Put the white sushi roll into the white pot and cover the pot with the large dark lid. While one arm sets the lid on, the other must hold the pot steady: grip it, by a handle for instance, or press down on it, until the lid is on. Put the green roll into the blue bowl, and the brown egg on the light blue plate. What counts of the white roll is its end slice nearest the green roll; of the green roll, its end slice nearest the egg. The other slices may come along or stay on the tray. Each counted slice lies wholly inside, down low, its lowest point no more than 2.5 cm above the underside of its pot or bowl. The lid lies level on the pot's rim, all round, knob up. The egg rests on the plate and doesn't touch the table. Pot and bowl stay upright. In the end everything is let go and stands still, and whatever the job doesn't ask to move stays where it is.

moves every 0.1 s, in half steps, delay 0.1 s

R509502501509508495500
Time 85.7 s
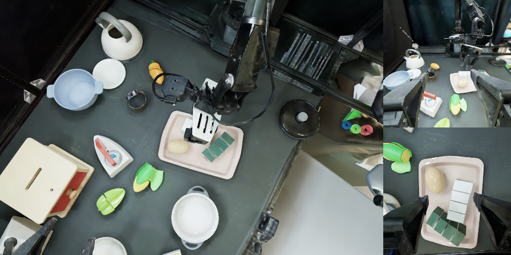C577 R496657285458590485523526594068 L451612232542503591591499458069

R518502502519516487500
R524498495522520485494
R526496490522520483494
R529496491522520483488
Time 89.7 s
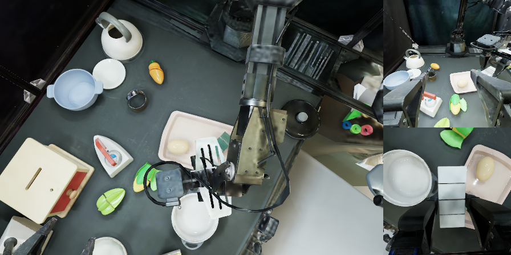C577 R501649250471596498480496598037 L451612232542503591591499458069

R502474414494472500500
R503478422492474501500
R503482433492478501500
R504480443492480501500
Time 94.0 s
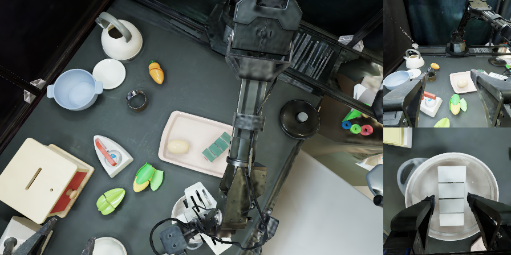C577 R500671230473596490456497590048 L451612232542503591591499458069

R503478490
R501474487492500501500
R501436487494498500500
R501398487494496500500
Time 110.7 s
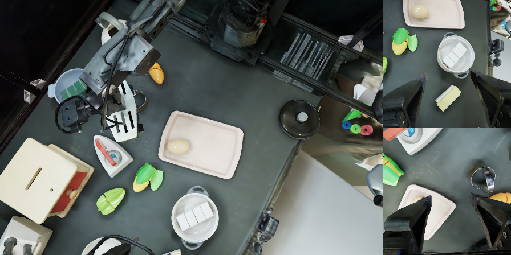C577 R465652288500600501476499597058 L483640218542574553590472468069

R558496466 L536504489492498514500
R558498466499504503505 L535506491497494514500
R563498464499508503505 L540510492496488518500
R574498457499508503500 L548514484498490522500
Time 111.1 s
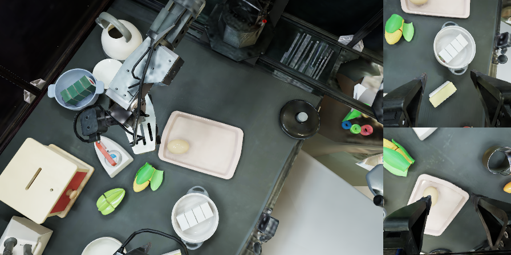C577 R473652283499600501481499598061 L488644216532581549594479474069

R558498468 L536504489499494515500
R544514475500504500500 L531506493502492512500
R533528481501508502500 L527508498505488513500
R532536484501508502500 L530510493506490515500
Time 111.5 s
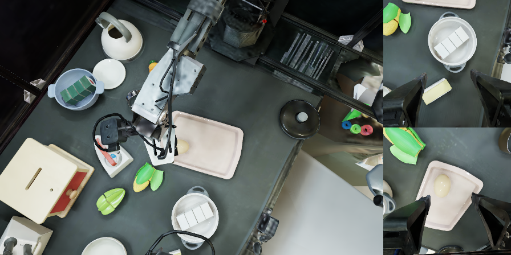C577 R482653278498600500485500599062 L493648214519585549598490481069

R534538483502504499500 L528504494504492511500
R527536488502504499500 L522500496505494509500
R521526492 L517492500506496504500
R513516495 L511492502
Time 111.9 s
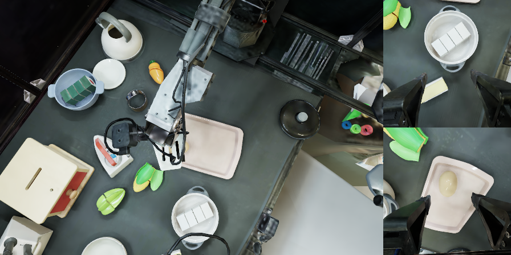C577 R486657275498600499490500599062 L497652212509586550599498486069

R512512498 L510496503
R508510499 L508498504
R508510499 L505500502
R508510499 L503500501
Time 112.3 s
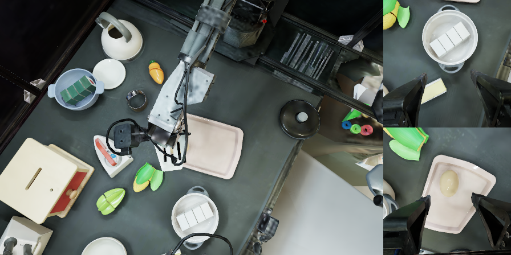C577 R487658275498600499490501600062 L498654212508586551599499486069

R508510499 L501502502
R508510499 L500502500
R508510499 L498502501
R508506499
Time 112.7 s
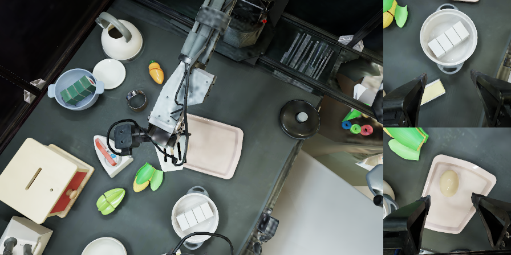C577 R487658275498600500490500599062 L498655212509585551599498486069

R504504500 L498494501
L498492501
L498492501
L498492501
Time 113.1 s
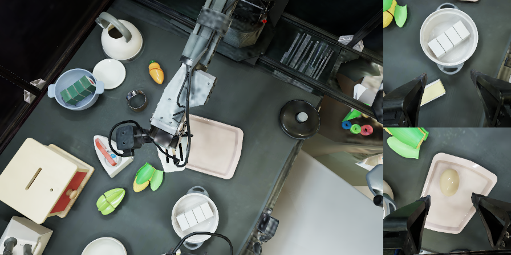C577 R488659275498600500490500599062 L498656213509585551599498486069

L500492500
L500492500
L500492500
L500492500
L500492500
L500492500
L500494500
L500494500
R500520500500504500500 L500494500
R501542502500508500500 L500494500
R501558502500508500500 L498494501
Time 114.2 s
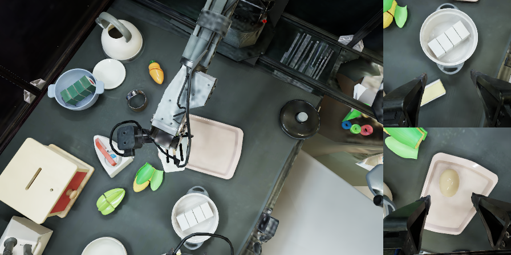C577 R488662275498600501492499600062 L498656212509585552599499486069

R501560502500508500500 L500496500
R501552502
R498544501
R497530499
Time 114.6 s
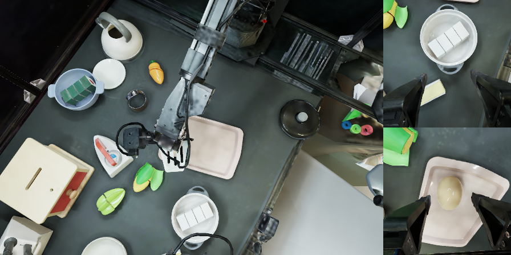C577 R488672275498600501495499600062 L498655212509585552599498486069

R500522500
R498512501501500502494
R498504501501500502494
R500502500500500500488
